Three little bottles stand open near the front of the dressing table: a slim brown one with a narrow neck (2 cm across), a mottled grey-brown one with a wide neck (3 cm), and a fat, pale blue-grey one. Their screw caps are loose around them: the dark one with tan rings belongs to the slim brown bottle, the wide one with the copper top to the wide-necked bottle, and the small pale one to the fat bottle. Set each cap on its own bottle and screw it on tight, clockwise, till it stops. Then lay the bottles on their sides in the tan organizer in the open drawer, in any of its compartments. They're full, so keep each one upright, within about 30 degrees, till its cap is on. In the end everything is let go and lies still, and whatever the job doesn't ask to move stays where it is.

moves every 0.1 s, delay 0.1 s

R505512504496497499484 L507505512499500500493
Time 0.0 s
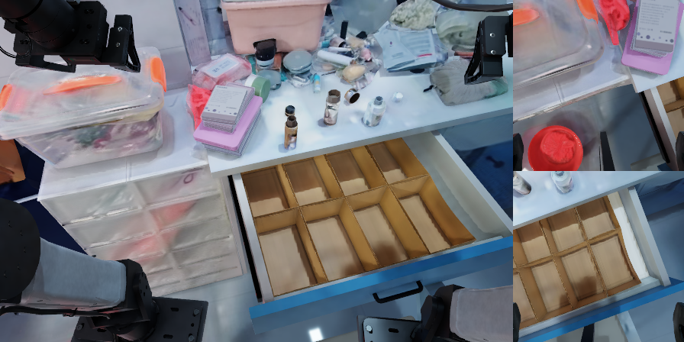C554 R579569333505590544599500489098 L441569349506589546599499490098

R511523508492495498484 L514510524498499500493
R515534511488492497491 L520514535497498499500
R514530509490494497500 L514510531499497499500
R514529508490493496483 L513505531501496499493
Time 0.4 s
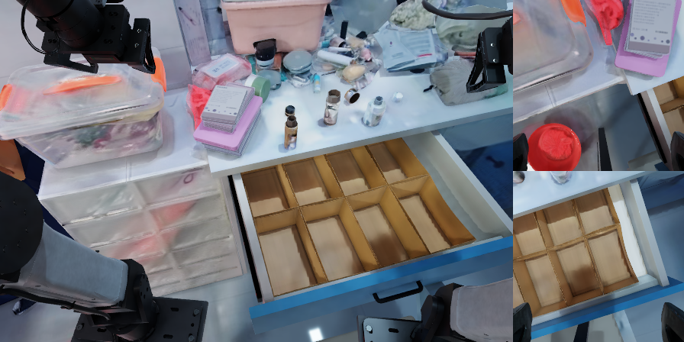C554 R581576336503593537600499493083 L446574355507591540599498488092

R515528507490492495483 L516503531503495500493
R518534509488491495491 L521505536502496500500
R515530507489493497500 L517505530501496499500
R515530506489493497484 L517507528501495499493
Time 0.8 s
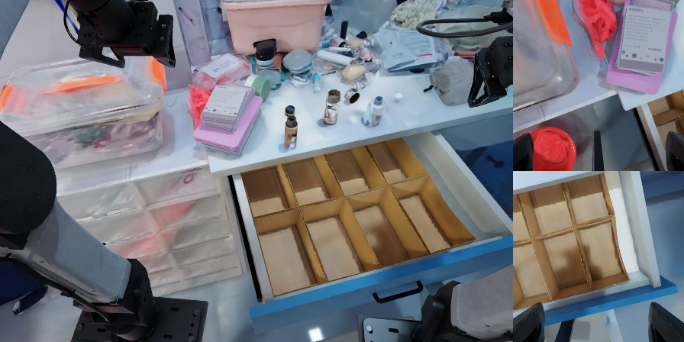C554 R585585339504596528600496501067 L452578364507592539599497489085

R516529506489492496484 L519508527502495500493
R517534507488491496491 L526510530502496500500
R514530505489493497500 L521508525502497500500
R509519500492486496500 L520510525501496500493
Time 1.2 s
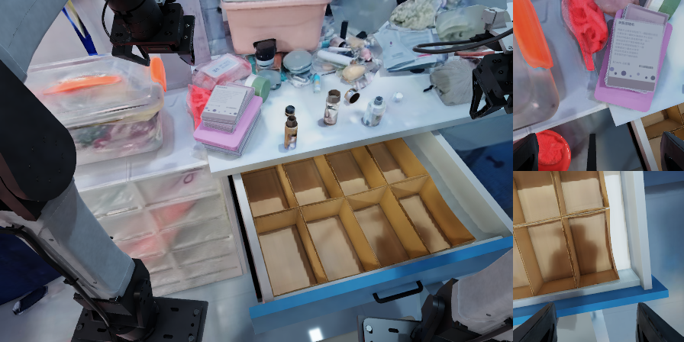C554 R590594342505598519599493509052 L459583371506593537599497490078

R505508497495478495500 L522510525502495500493
R502502495496471494500 L527513529502496500500
R501502494496476496500 L523511523502497500500
R500503493495474496500 L523512521501496500494
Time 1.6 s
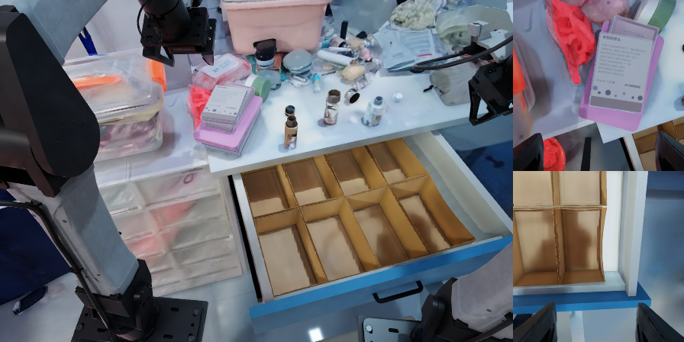C554 R591596344506598516595489528051 L467589378505593536600497492072

R500503493495472496500 L524512519502495500494
R500503493495468495500 L530515522502496500500
R500503493495474496500 L526513517502497500500
R500502493495473496500 L525515517502496500494
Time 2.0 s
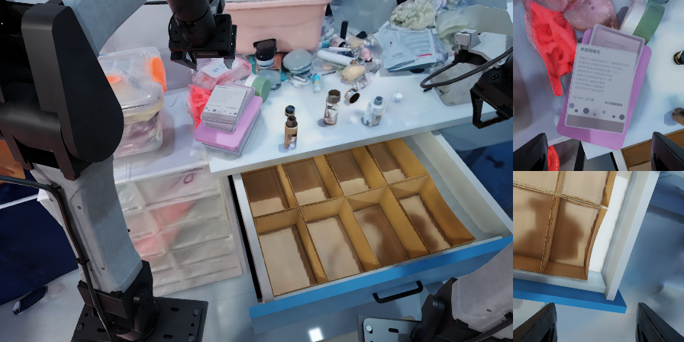C554 R592596344507598516584485553051 L476595383505593536600498493066

R499502493495472496500 L525515517502495500494
R499502493495468496500 L531517519502496501500
R499502493495475497500 L526514516502497501500
R499502493495473496500 L527516512502497501494
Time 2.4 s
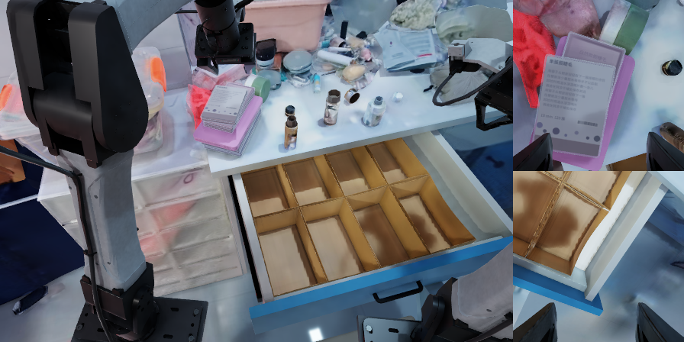C554 R592597344507598516566483573051 L485601387504593535600498494061

R499502493495472496500 L526517511502496500494
R499502493495468496500 L531520513502495500500
R499502493495474497500 L525517511502496500500
R499502493495473497500 L527519509502496501494
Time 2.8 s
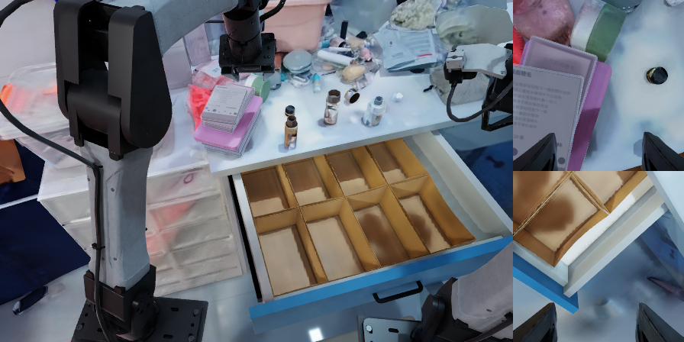C554 R592596344508598517543482588051 L494608389503594535600498495055

R498502492495471496500 L527519507502496501494
R498502492494469496500 L530522508503496501500
R498502492495475497500 L526519506502497501500
R498502492495483498500 L522517505502497501495
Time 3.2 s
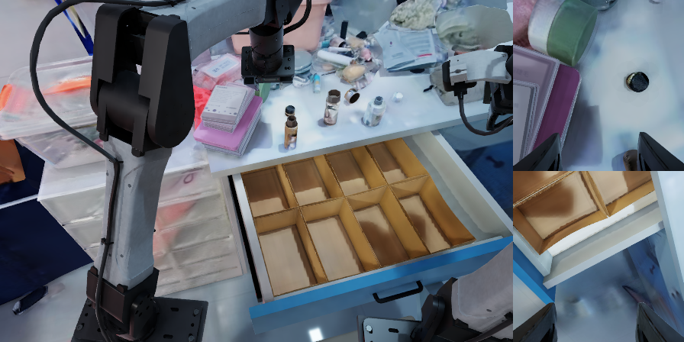C554 R592596344508598517517482597051 L503616389502594535600499496050

R498502492496490500500 L517512507502496500495
R498502492496495500500 L516510508503496500500
R498502492496497501500 L513510507502496501500
R498502492496499501500 L513509504502497501500
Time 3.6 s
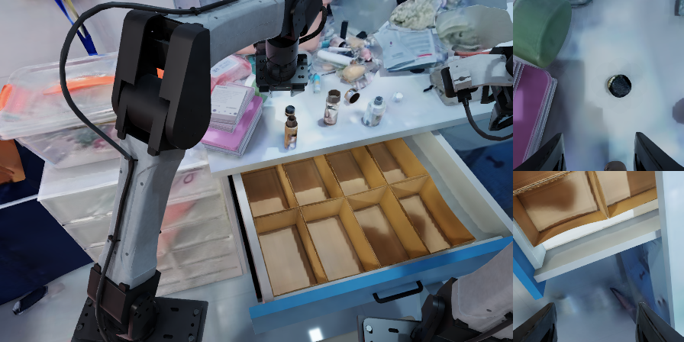C554 R592596344508598517507483598051 L509620390502593536600499497045

R498502492497499501500 L511507503
R498502492497500501500 L508506503
R498502492497500501500 L507506505
R498502492496500501500 L507507505
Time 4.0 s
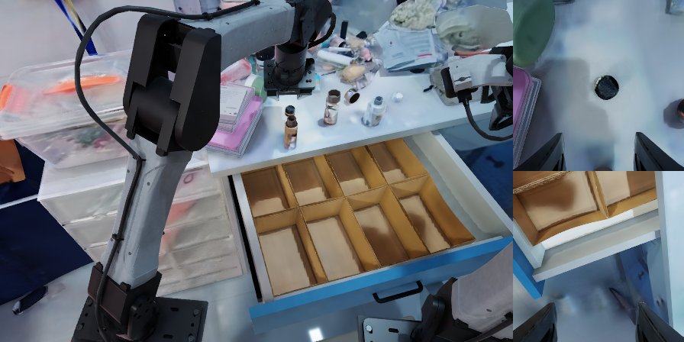C554 R592596345508598517506482598051 L512623390502593537600499498045

R498503491496500502500 L508507504
R498503491496500502500 L506506502
R498503491496500502500 L504503502
R498502491496500502500 L502501503
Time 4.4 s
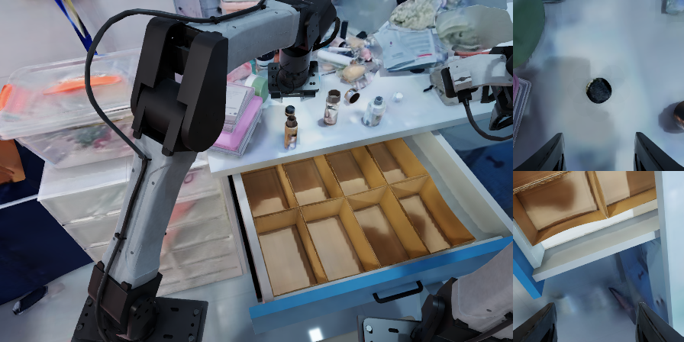C554 R592596345508598517506482598051 L514624390502593537600499498045

R498502491496500502500 L500501503
R497502492496500501500 L500501503
R497502493497500501500 L500502503
R497502493497500501500 L500502503
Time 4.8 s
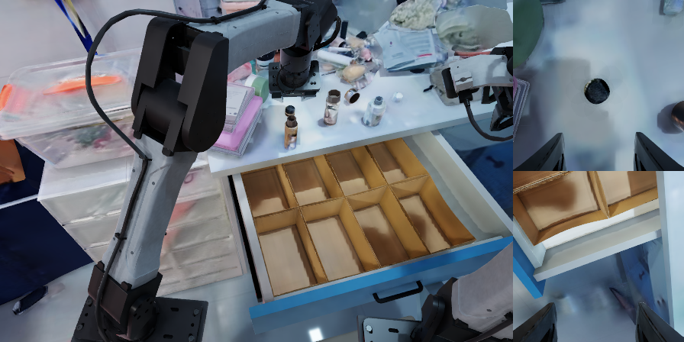C554 R593596344508598517506483598051 L515624390502593537600499498045

R497502493497500501500 L500502503
R497502493497500501500 L500502502
R497502493497500501500 L500502502
R497502493497500501500 L500502502
R498502494 L500502502
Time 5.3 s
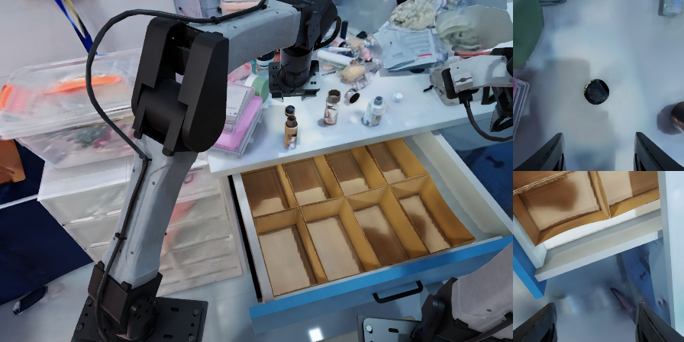C554 R592597344507598516506484598051 L515624390502593537600499498045

R498501496 L500502502
R499500498 L500502502
L499502501
L499502499
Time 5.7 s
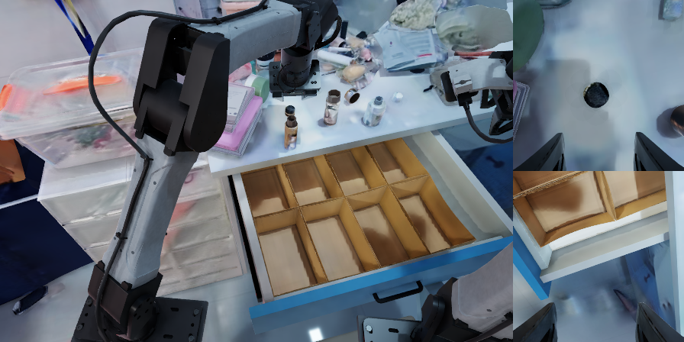C554 R592597343507599514506486599051 L515624391501593538600499499045

L499501499
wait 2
L499501498
L499501498
L499501498
L499501498
L499501499
L499501498
L499501499
L499514503
L499524507
